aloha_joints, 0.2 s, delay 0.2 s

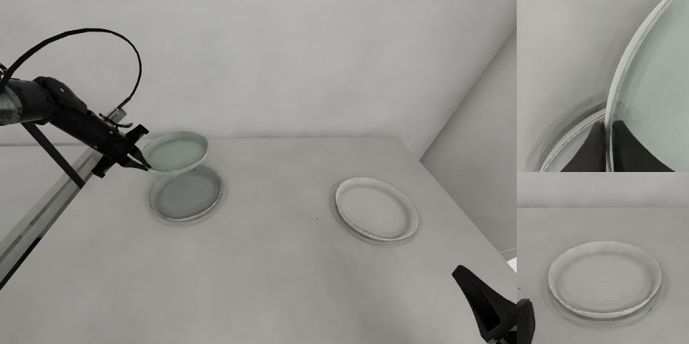R joints 5 0 2 1 16 0, 177 -282 156, 97 7 -23, 7 -100 -2, 88. L joints 10 122 -94 -25 56 -27, 474 314 75, 27 -27 -92, 69 -61 39, 3. Camera 87 21 430, 71 0 -70, 0 -100 0
[0.175, 2.121, -1.638, -0.428, 0.977, -0.475, 0.03, 0.085, -0.008, 0.036, 0.011, 0.283, 0.003, 1.00]

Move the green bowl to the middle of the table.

[-0.092, 2.000, -1.463, -0.481, 0.953, -0.336, 0.00, 0.085, -0.008, 0.036, 0.011, 0.283, 0.003, 1.00]
